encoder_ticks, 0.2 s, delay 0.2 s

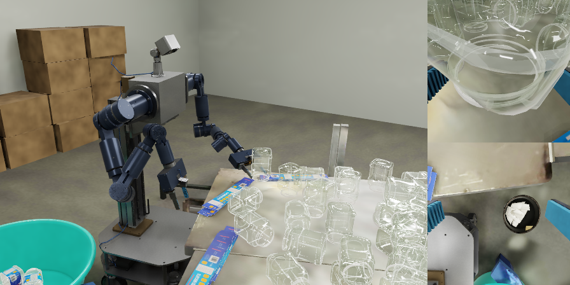R joints 120 -68 59 132 35 -127 -131, 310 -412 143, 29 4 -96, 4 -100 -3, 92. L joints -95 -88 149 -92 34 32 -43, 521 53 97, 73 -57 -38, -61 -79 0, 85. Camera 918 -1671 909, -33 88 -34, 94 35 0
3416,1277,2723,3555,2448,606,562,92,968,1044,3745,1004,2432,2416,1559,85

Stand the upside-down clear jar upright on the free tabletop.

3416,1277,2723,3555,2448,606,562,92,973,1039,3733,981,2406,2428,1603,44
